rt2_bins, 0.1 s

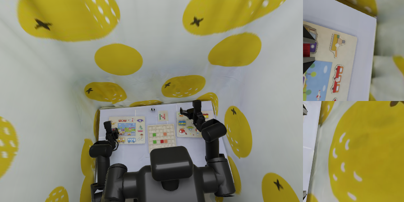R 456 -213 220, 80 15 -58, 17 -99 -3, 107. L 359 356 55, 59 9 -80, 15 -99 0, 24. Camera 51 57 1249, 41 -1 -91, -7 -100 -2

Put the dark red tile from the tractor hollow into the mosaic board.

0 128 128 128 128 128 128 0 123 106 127 125 132 125 212
